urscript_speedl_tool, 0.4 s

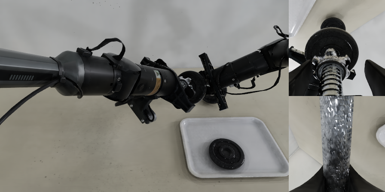R 130 372 444, -78 61 16, 27 55 -79, 22. L 83 309 394, 58 54 61, -58 -25 77, 75. Camera 487, -1 66 75, 100 2 0

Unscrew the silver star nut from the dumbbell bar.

speedl(in_tool([0.000, 0.000, 0.000, 0.00, 0.00, 0.00]), a=5) # right
rq_move(255) # right
speedl(in_tool([-0.002, -0.005, -0.003, 0.07, 0.02, -3.95]), a=5) # left
rq_move(151) # left
